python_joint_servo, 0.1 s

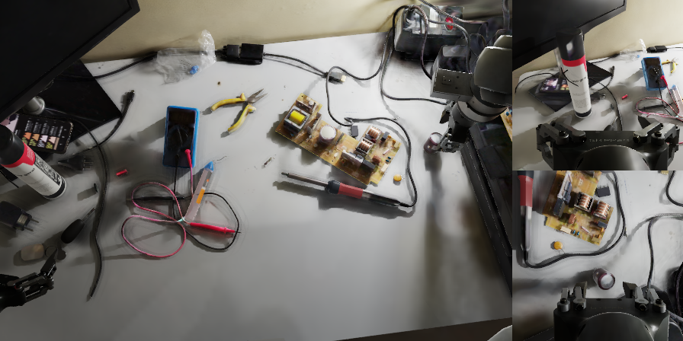R joints -129 -40 50 91 52 -24 -31, 453 -417 69, 11 -2 -99, 94 -32 11, 56. L joints 129 -70 -74 -136 -27 30 30, 302 351 173, 79 -19 -59, -27 -96 -4, 102. Camera 88 -4 999, 34 -4 -94, -12 -99 0
right.servo_j([-2.257, -0.700, 0.864, 1.596, 0.914, -0.424, -0.533])
right.gripper.move(0.056)
left.servo_j([2.259, -1.230, -1.300, -2.371, -0.475, 0.518, 0.520])
left.gripper.move(0.102)

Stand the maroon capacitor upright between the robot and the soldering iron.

right.servo_j([-2.271, -0.724, 0.861, 1.579, 0.912, -0.422, -0.542])
